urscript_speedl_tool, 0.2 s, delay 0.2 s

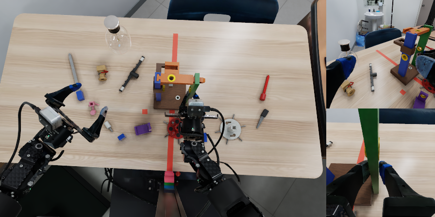R 93 666 199, 4 27 96, 100 0 -4, 12. L -186 530 149, 65 -2 76, 76 1 -65, 92. Camera 762, 0 98 22, 100 0 0

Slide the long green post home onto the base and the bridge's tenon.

speedl(in_tool([0.000, -0.003, 0.000, 0.00, 0.00, 0.00]), a=5) # right
rq_move(255) # right
speedl(in_tool([0.000, 0.000, 0.000, 0.00, 0.00, 0.00]), a=5) # left
rq_move(0) # left
